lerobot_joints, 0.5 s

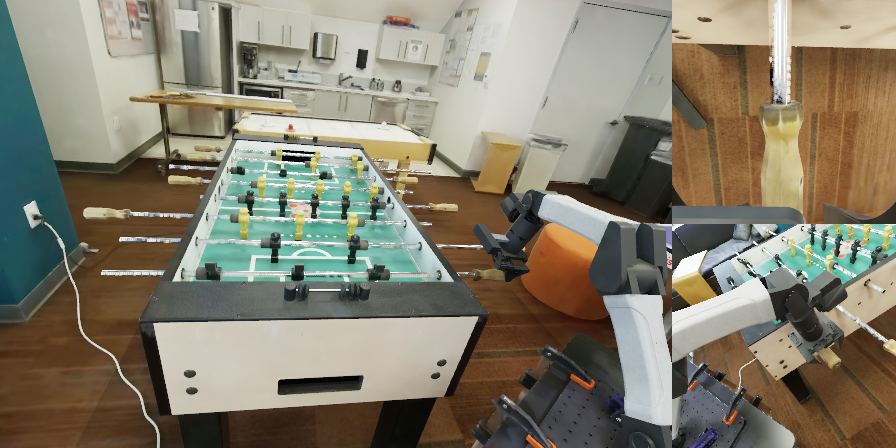R joints -35 134 127 -71 -7 -93, 405 -308 94, 24 -1 -97, 83 -52 21, 64. Camera 162 610 607, 64 -60 -47, -63 -76 11
{"j1.pos": -34.7, "j2.pos": 134.1, "j3.pos": 126.6, "j4.pos": -70.6, "j5.pos": -7.1, "j6.pos": -92.8, "grip.pos": 86}

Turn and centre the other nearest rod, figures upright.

{"j1.pos": -33.8, "j2.pos": 136.6, "j3.pos": 126.1, "j4.pos": -69.9, "j5.pos": -5.8, "j6.pos": -92.4, "grip.pos": 84}
